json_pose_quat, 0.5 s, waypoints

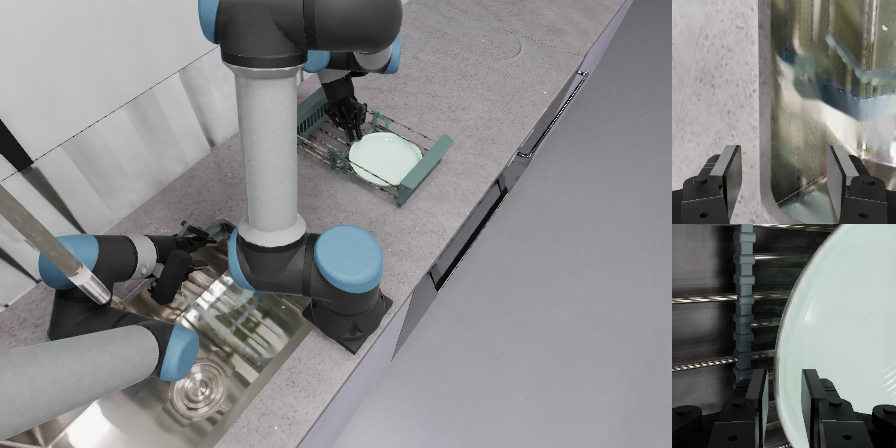R 268 -685 64, -47 9 -88, -88 -4 47, 18. L 274 -182 114, -1 -64 -77, -1 77 -64, 42. Camera -211 6 856, 35 -45 -82, -79 -61 0
{"right": {"position": [0.268, -0.685, 0.064], "rotation": [0.138, 0.691, -0.679, -0.205], "gripper": 0.018}, "left": {"position": [0.274, -0.182, 0.114], "rotation": [0.006, 0.001, -0.940, 0.341], "gripper": 0.042}}

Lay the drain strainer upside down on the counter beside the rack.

{"right": {"position": [0.277, -0.686, 0.111], "rotation": [0.139, 0.690, -0.680, -0.206], "gripper": 0.032}, "left": {"position": [0.274, -0.183, 0.113], "rotation": [0.007, 0.001, -0.940, 0.341]}}
